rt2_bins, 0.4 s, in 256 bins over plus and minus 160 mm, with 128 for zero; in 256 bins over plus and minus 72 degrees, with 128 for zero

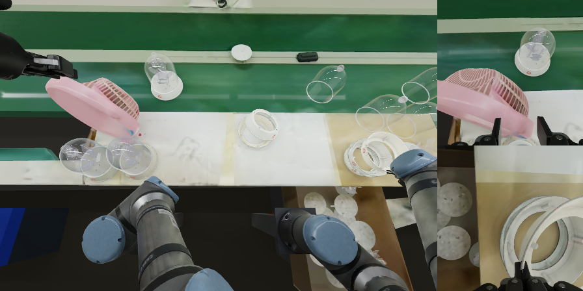R 199 -621 126, 28 0 -96, 96 0 28, 3. L 376 361 413, 48 -2 -88, -2 -100 1, 40. Camera 77 2 758, 33 -1 -94, 0 -100 1

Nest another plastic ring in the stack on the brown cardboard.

0 128 129 98 127 129 129 254 128 128 128 128 128 128 139
